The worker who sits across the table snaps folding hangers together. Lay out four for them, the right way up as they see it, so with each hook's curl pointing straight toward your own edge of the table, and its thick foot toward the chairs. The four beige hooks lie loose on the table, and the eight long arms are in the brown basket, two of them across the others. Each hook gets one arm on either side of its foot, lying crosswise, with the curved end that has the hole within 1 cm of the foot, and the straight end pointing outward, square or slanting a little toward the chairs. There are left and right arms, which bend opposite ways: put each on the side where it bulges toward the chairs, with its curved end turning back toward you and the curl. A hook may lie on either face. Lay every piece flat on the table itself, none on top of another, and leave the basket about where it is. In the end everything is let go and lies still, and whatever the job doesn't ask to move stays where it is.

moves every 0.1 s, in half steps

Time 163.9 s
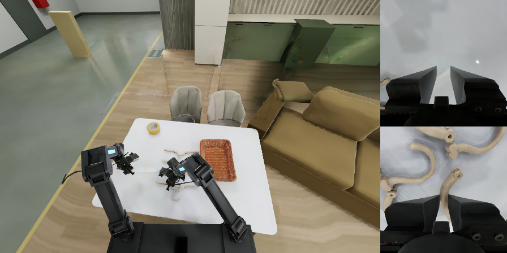C549 R463760349453588490465472411012 L397736359500600498422501563021

R507512498
R513512497
R517514496
R513510497
R507506498
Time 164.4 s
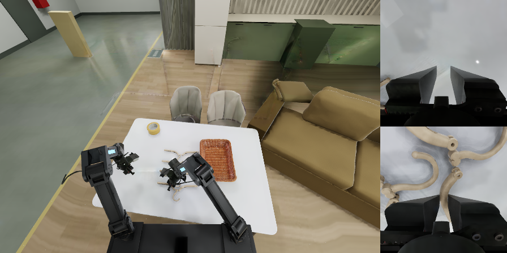C549 R464761349453588491464471411012 L397736359500600498422501563021

R505506497
R505506497
R505504497
R505504497
R503504497
R503502497
hold
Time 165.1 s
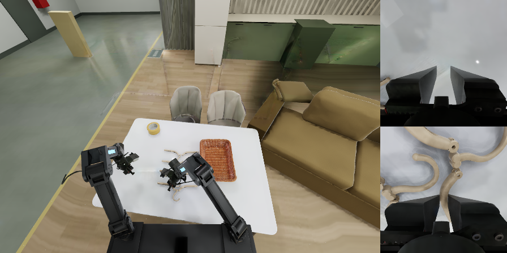C549 R465762349453588491464472411012 L397736359500600498422501563021

hold
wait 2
R500500498498500500514
R500500498498500500509
R500500500500500500507
R497498503
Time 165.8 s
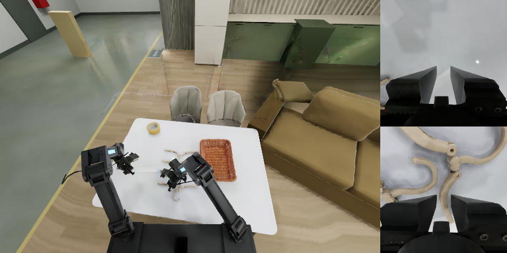C549 R465762348454588490464471411021 L397736359500600498422501563021

R497498503
hold
R500472508
R504446516500500498500
R516412525501500494500
R526396529502500490500
R547398528501500486500
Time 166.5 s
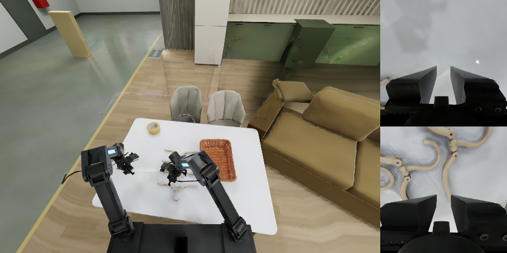C549 R468746353456589491463473411021 L397736359500600498422501563021

R564406524502500484500
R574432517502500484500
R575450513501500486500
R572464508501500488500
R577476505501498488500
